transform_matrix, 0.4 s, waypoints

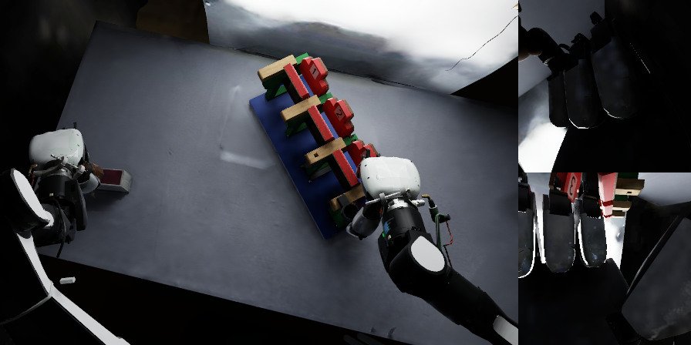R 363 -101 186, -12 58 -80, -99 -5 11, 89, tips 39 130 73, 44 12 81, 26 78 11, 41 75 -2, 54 74 -18. L 306 451 108, 29 -41 -86, 81 59 -1, 28, tips 39 -98 75, 40 -43 78, 23 -72 15, 36 -75 1, 52 -72 -12. Camera 174 47 985, 24 6 -97, 25 -97 0
right matrix: -0.024 -0.993 -0.118 0.363 -0.810 -0.050 0.584 -0.101 -0.586 0.110 -0.803 0.186; gripper: 0.089; thumb: 0.039 0.130 0.073; index: 0.044 0.012 0.081; middle: 0.026 0.078 0.011; ring: 0.041 0.075 -0.002; little: 0.054 0.074 -0.018
left matrix: -0.512 0.807 0.294 0.306 0.695 0.590 -0.411 0.451 -0.505 -0.006 -0.863 0.108; gripper: 0.028; thumb: 0.039 -0.098 0.075; index: 0.040 -0.043 0.078; middle: 0.023 -0.072 0.015; ring: 0.036 -0.075 0.001; little: 0.052 -0.072 -0.012

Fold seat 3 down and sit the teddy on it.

right matrix: -0.026 -0.994 -0.104 0.365 -0.811 -0.040 0.584 -0.105 -0.585 0.100 -0.805 0.187; gripper: 0.094; thumb: 0.039 0.129 0.073
left gripper: 0.000
